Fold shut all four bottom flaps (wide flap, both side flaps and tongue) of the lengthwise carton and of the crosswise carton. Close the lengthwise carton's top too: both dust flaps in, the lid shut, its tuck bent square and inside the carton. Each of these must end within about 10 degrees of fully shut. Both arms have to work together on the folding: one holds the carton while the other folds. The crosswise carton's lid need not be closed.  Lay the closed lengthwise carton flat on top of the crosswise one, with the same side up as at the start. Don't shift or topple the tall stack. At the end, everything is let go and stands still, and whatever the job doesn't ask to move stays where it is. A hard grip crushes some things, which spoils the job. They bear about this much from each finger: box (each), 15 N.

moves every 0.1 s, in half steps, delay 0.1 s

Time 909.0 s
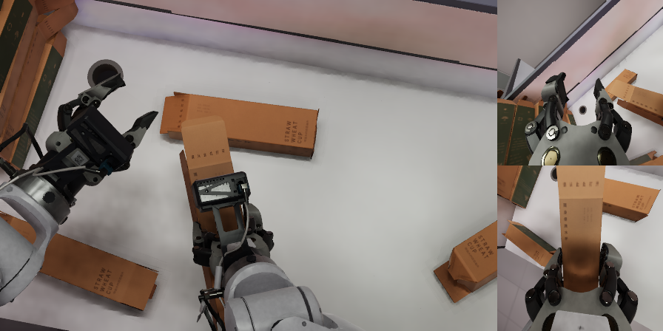C579 R494781292471572564596526514067e571762207 L468738321559520578565545440050e390754206

R555482533508544543500e446546369 L520518454514508509500
R549488528507544548500 L543536408528514516500
R549490528509544547500 L555554381527518519500
R552492529508544545500 L556556378527520519500
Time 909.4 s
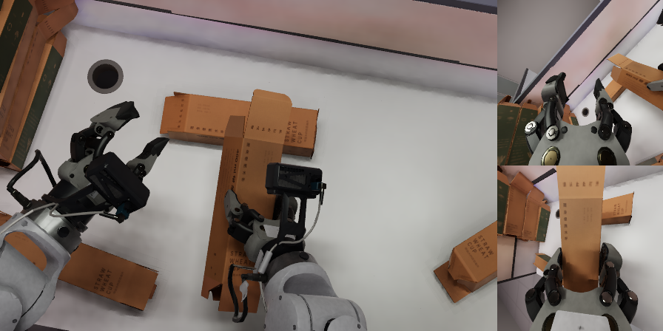C579 R504777299472558576585552492067e562767189 L474743307563511577557561445050e387750198

R550496532506544546500e392508420 L557556380529520520500
R551498534506544546500e381500435 L555558381527520520500
R551500534507546548500 L557568389529522520500
R551500534509546547500 L558576395529522520500
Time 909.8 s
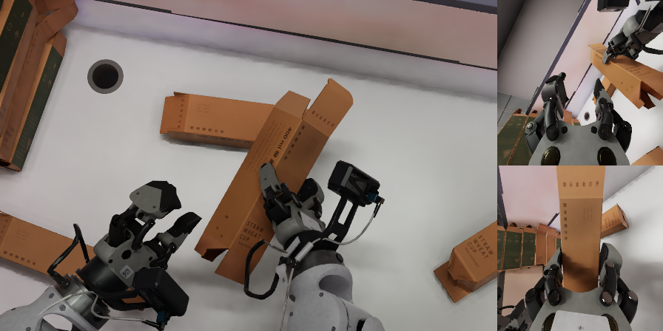C579 R516775307483543589554579473067e541767176 L486755282573502569537583459050e382744188

R544500529507538539500 L549584436522516517500
R536502525506532534500 L539586473519514512500
R527498519506524525500 L527566500514508509500
R520500514502518520500 L519550504510506506500
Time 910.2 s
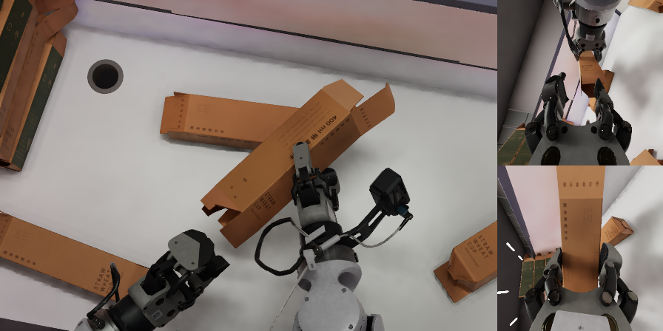C579 R523775311493536593530590468067e529766174 L493770276578500562527590467050e384745188

R510500508500508510500e495500505 L511520504506504501500
R503500503e509504502 L503508503
hold
hold
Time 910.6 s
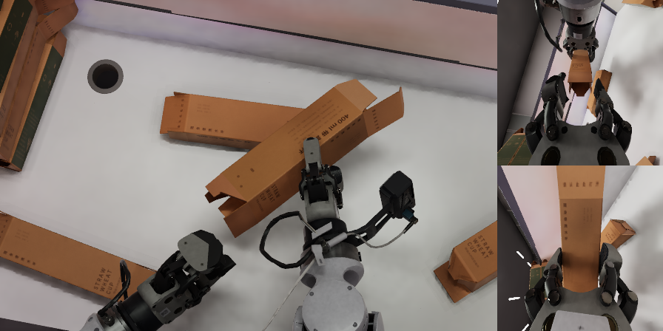C579 R525775312494536593527591467067e527765175 L494772276579499561526591468050e385747190

hold
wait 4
L518494500498498502471
L539486501497498503471
L544482513498500500461
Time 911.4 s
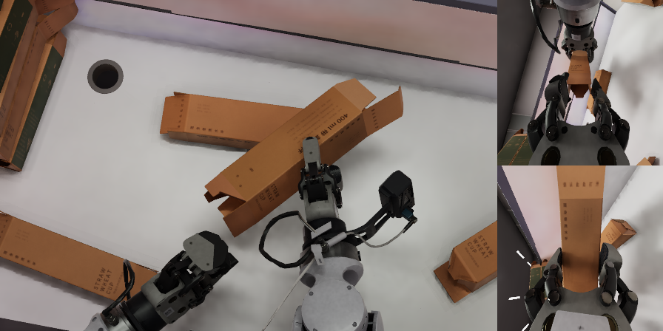C579 R524775312494536593527591467067e528765175 L498771276578501562525591467024e387749190

L538490524500500500477
L515506538500500500490
L494518546
L482524555
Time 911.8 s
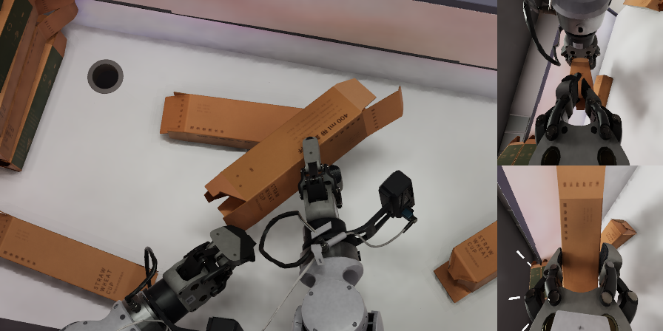C579 R524775312494536593527591467067e528765175 L502772282579501561525591466000e392753194

L480524556
L480520550
L481518543
L482514529
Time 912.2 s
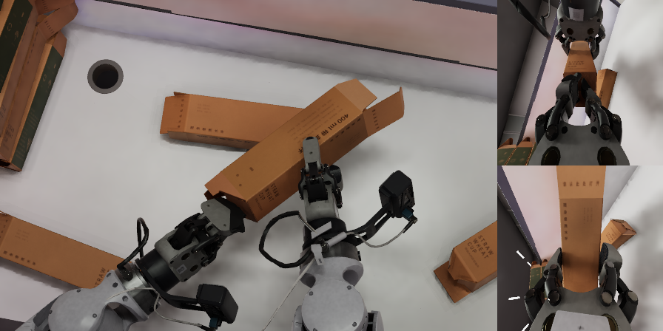C579 R524775312494536593527591467067e528765175 L498776293579501562525591466000e392755199

L481510517
L476506495500498502515
L471502482500498502515
L473500471500500502537
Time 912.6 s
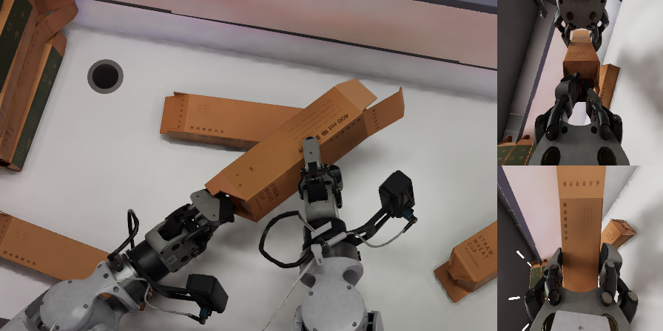C579 R524775312494536593527591467067e528765175 L494777291578501562525591467019e390753199

L477498470500500500527
L485498481500500500540
L491502490498500500528
L498500500500500500537
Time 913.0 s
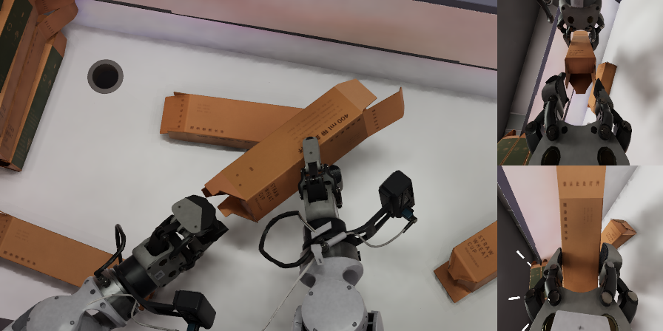C579 R524775312494536593527591467067e528765175 L491776288578501562526591467063e387751197

L505502505500500502524
L518500514500500502511
L528500522
L520500518500500500475
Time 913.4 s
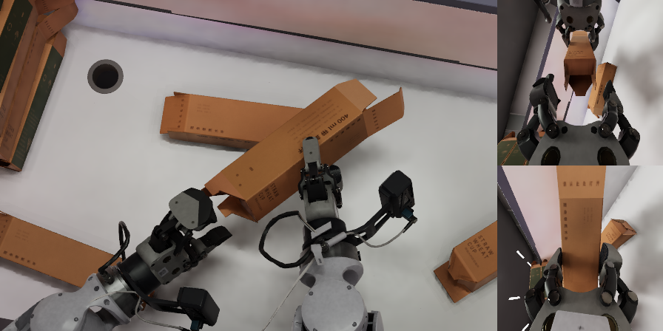C579 R524775312494536593527591467067e528765175 L494777291578501562525591467085e389752198

L510500510500500500476
L507502505500500500463
L508500506500500500475
L510500508500500500473
